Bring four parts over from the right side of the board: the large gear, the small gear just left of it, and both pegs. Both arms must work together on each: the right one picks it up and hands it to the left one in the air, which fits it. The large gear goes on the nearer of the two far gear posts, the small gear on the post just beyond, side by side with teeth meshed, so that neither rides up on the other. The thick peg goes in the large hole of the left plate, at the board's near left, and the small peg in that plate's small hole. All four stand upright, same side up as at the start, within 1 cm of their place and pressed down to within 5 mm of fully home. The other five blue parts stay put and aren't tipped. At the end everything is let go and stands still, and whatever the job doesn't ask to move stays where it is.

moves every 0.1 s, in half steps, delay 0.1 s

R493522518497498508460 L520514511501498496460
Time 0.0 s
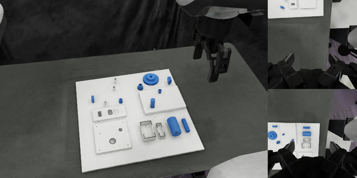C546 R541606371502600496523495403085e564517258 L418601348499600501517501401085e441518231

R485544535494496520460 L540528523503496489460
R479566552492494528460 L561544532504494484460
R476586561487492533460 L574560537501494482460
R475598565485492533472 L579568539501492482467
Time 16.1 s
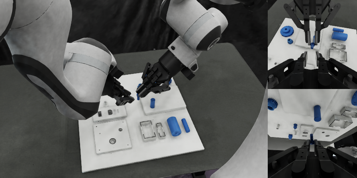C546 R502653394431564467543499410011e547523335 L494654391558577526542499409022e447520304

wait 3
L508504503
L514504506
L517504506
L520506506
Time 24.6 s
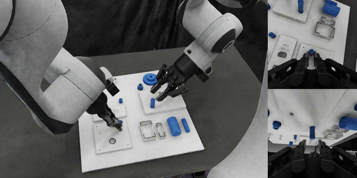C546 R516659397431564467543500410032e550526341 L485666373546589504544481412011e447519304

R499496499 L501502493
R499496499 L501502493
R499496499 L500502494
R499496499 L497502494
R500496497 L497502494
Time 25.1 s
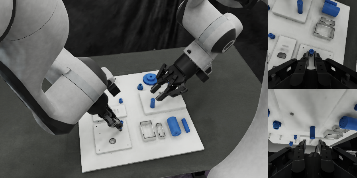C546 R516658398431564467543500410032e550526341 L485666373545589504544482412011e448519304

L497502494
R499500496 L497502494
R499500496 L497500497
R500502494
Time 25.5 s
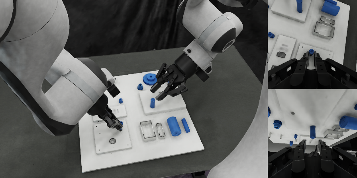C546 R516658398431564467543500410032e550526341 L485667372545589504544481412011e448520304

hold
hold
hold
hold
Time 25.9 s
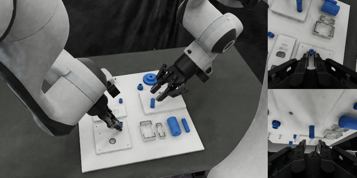C546 R516658397431564467543500410032e550526340 L485667372545589504544481412011e448520304

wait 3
R499510501 L500502500
R497518500 L500506500
R496520501 L500506500
R496526501 L500508500
R496532504 L500510500
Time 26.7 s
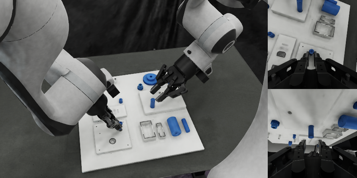C546 R515658396431564466543499410032e550526340 L484667372545589504544482412011e448520304

R496536507 L501512499
R497536508 L501512499
R497538511 L501512501
R497536511 L501512501
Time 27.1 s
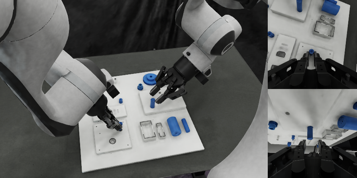C546 R515660395431564466543498410032e550526341 L484667372545589504544482412011e448520304

R497532514 L500512503
R497528514 L500510503
R496526516 L501510504
R497524517 L501508504
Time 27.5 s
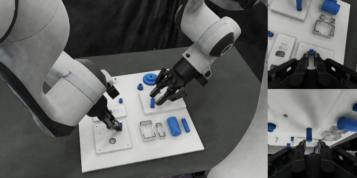C546 R515661395432564466543498410032e550527342 L484668372545589504544482412011e448520304

R497524517 L503508503
R496522516 L503508503
R497516514 L503506506
R497510511 L501506504
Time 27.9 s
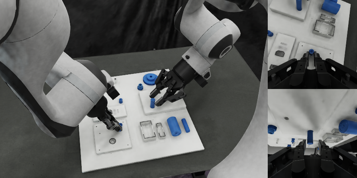C546 R515663396431565467543499410032e549528343 L484668372545589504544482412011e448520305

R500502508 L501506504
R499496504 L501504504
R500492500 L500504503
R500492497 L500504503
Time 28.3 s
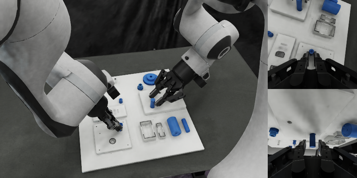C546 R515665397431565467543500410032e549529345 L485668372545589504544482412011e448520305

R499494496 L499504501
R499494496 L499504499
R499494496 L497502497
R500494494 L497500497
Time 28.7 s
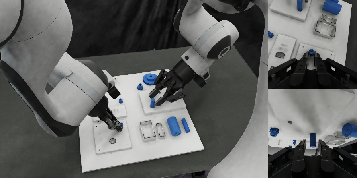C546 R515665397431565467543500410032e549529345 L485669373545589504544481412011e448521306

R501494496 L497496497
R501494496 L497494497
R501494496 L497494497
R500494494 L497498497510500493490
R500494494 L499500499520500489490
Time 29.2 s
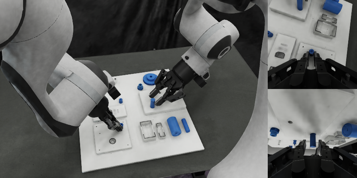C546 R515665397431565467543500410032e549529345 L485670373545589504544481412011e448521306

R500494494 L497502497528500486490
R500496494 L497500497531500486490
R499498496 L497500497533500487490
L497500497531500486490
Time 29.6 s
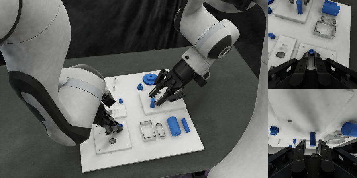C546 R515664397431564467543500410032e549529344 L485670372552584517543491410011e447521307

L497500497523502489490
L499500499511502491490
L499500499504500496490
hold
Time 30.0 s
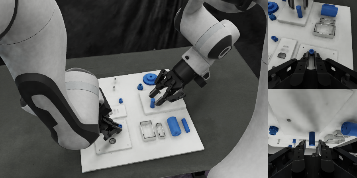C546 R515664397431564467543500410032e549529344 L484670372556579525542500409011e446521307

hold
hold
hold
R501500501500502500468 L500498500500500497514
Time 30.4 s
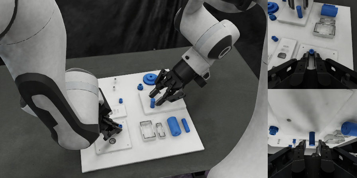C546 R515664397431564467543500410032e549529344 L484670372556579526542500409011e446521307

R501500501500502500468 L500498500500500497512
R501500501500502500470 L500498500500500497512
R501500501500502500485
R501500501500502500485
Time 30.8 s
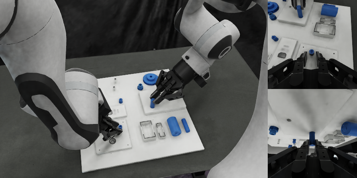C546 R515664397431564467543500410014e549529344 L484670372556579526542500409023e446521307

R501502501500500500485
hold
hold
hold
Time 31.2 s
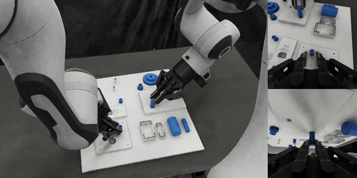C546 R515664397431564467542500409014e549529344 L484670372556578526543499410023e446521307

L504498499
L506500497
R500488500 L491486492
R500474500 L480474486
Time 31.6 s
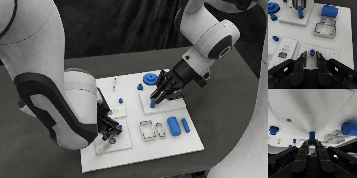C546 R515664397431564468542500409014e549528344 L484670372557578526543499410023e446521307

R500458500 L467460482
R501444499 L459448479
R501444499 L484428496499498499509
R503446497 L514414514500496497509
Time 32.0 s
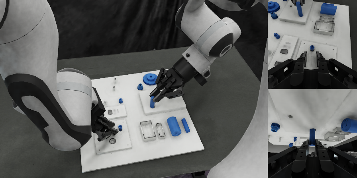C546 R514660397430564468542500409014e550527342 L480669370556579525541500409024e445519304

R504456496 L538410527501496496508
R507470490 L561430535
R510480487 L574454539500498497500
R510486487496498496490 L581476547
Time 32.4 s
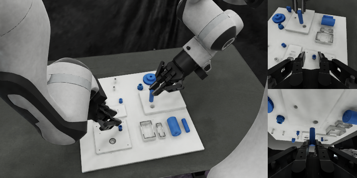C546 R514654398429564469541502409014e551524338 L485658374559576527542500409032e444516298

R490488465496498496490 L558490538
R473488448496496496490 L534500531
R462488436496496496490 L514508523496496504500
R466490449 L503508517496496504500
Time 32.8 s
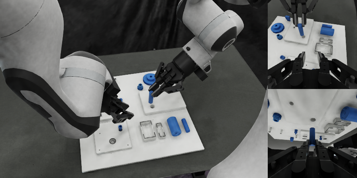C546 R512654395429563468542501409014e551523337 L493655377560575527541500409032e445516298

R466490458 L501506516499496504500
R470494468503502494490 L501502516499496504500
R472496472503502494490 L504500513
R474496475503502494490 L506500508
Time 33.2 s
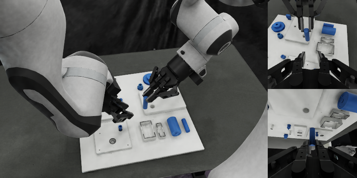C546 R508652388430562466543500410014e550521333 L493656379559576527542500409032e446517299

R479496479503502494490 L506502503
R482496482503502494490
R483498483
R482498484
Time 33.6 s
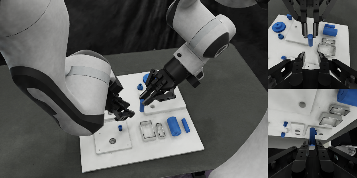C546 R505652385430563466543500410014e550520330 L494656379558577527543500410032e446517300

R482498484
R484498487
R489498492
R492498497
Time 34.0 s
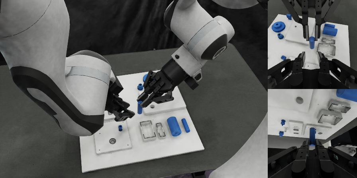C546 R503652383430563466543500410014e549519329 L494657379558577527542500409032e446517300

R494500500
R494500500
R494500500
R496498499
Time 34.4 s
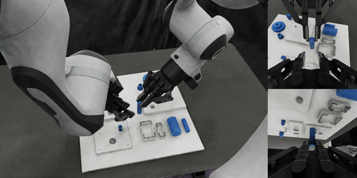C546 R503652383430564467543500410014e549518328 L494657379558577527542500409032e446517300

hold
hold
hold
hold
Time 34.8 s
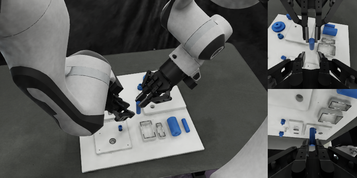C546 R502651383431565467543500410014e549518327 L494657379558577527542500409032e446517300

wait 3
L508498503
L516500507
L521500510
L525502511
L528504514
L528508514
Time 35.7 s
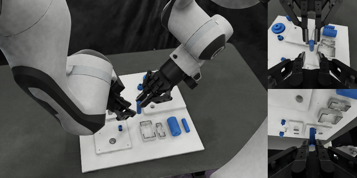C546 R503651383431565468542500409014e549518327 L495656380559576527542500409032e447517300

L528510514
L524512513
L520512511
L516512510
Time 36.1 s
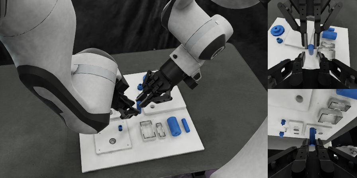C546 R503651383431565468542500409014e549518327 L498656381559576527542500409032e447518300

L513512510
L511510508
L510510507
L510508507
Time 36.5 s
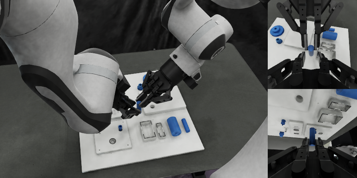C546 R503651383431565468542500409014e549518327 L499656381559577527541500409032e448518301

L510508507
L510508507
L507506504
L504504504
hold
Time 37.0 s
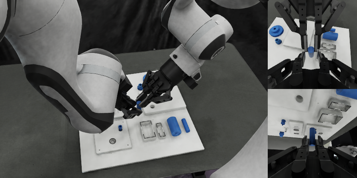C546 R503651383431565468542500409014e549518327 L500657382558577526542500409032e449519302

hold
hold
L499496499
L499496499
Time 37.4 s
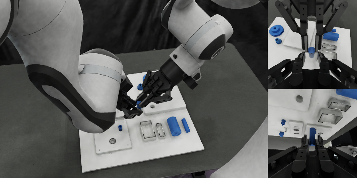C546 R503651383431565468542500409014e549518327 L500657382558577527543499410032e449519303

L499496499
L499496499
L499496499
L499496499
L499496499
L499496499500500500468
L499496499500500500468
L499498499500500500470
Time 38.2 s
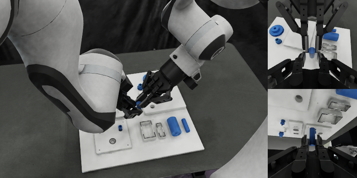C546 R502652383431565467542500409014e549518327 L500657382558577527543499410023e449519303

L497498500500500500484
L499498499500500500485
L499498499500500500485
L499498499500500500485
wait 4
R501502499500500500516
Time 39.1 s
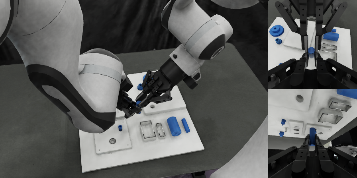C546 R502651383431564467542500409014e549518327 L500657382558577527543500410015e449519303

R501502499500500500516
R501502499500500500516
R500502500500500500508
L497502497
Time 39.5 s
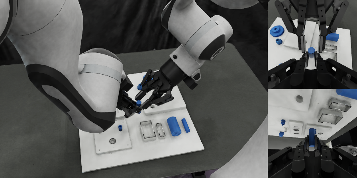C546 R503652383431564467543500410030e549518328 L500657382558577527543500410015e449519303

L499502496
L497502497
hold
hold
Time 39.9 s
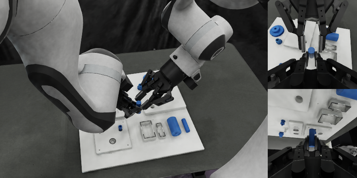C546 R503652383431564467543500410031e549518328 L500657382558577527543500410015e449519302

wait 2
R516482507
R534466514
R533476535 L480500480494500503490
R526490551 L462502462489500506490
R511508562 L442502442482500510490
R502526569 L431498431479500510490
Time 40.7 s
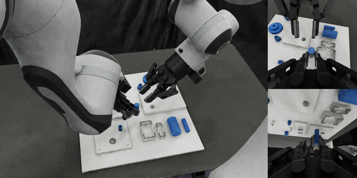C546 R506649389429564469541502409031e550519329 L497658379557579524542498409015e448518301

R497540574496496496500 L428494425477500511490
R496548578493498496500 L429496424480500509490
R496550581493498496500 L433502422482500507490
R496546581493498496500 L438506427484500504490
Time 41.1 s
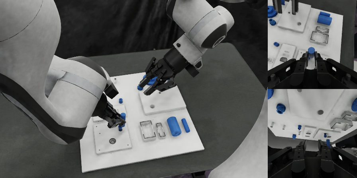C546 R506653399430564469542503409031e549524337 L486659369551584516543491410015e445515295

R494540579494500497500 L457520446489500503490
R493532575494500497500 L477528469493500501490
R492526565494500497500 L493532487
R493520555494500497500 L503534500
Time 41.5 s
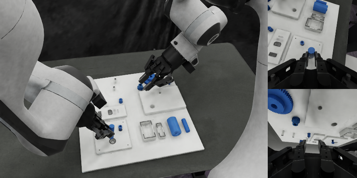C546 R506659410430564469542502409031e547531347 L479661361549586512544487411015e443514291

R492514542494500497500 L504534507
R494510534496500496500 L506530508
R494508528496500496500 L506526511
R494506523496500496500 L507520516
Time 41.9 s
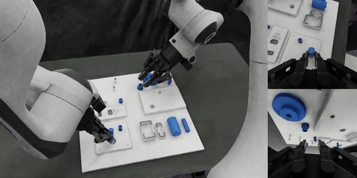C546 R505662417430564469542502409031e547536351 L479663359549587511543486411015e443514292

R496504521496500496500 L507516518
R496504521496500496500 L507516518
R496504521494500497500 L507516518
R496504518494500497500 L506516517
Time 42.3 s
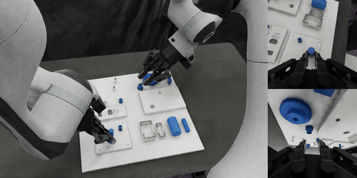C546 R505663420430564469542503409031e547538353 L479664359549586511543487411015e443514293

R496502513496500496500 L506514514
R497502508494500494500 L501508510
R496498504494500494500 L500504506
R496496501496500496500
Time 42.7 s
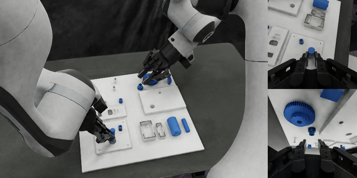C546 R505664422429563469542502409031e547540355 L479666361550586510543486411015e444516297

R496496501496500496500 L500494497
R497496500496500496500 L500492497
R499496501 L500492497
R499496501 L500494497
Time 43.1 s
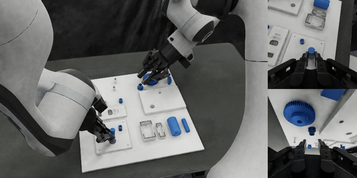C546 R504663422430564468542501409031e547540355 L479666362550586510543486411015e444516298

L500494497
L500494497
L500494497
L500494497
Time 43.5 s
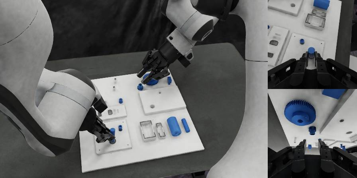C546 R504663422431564468542500409031e547540355 L479666362550586511543486411015e444516297

L499494496
L499496496
L497498494
L497500492
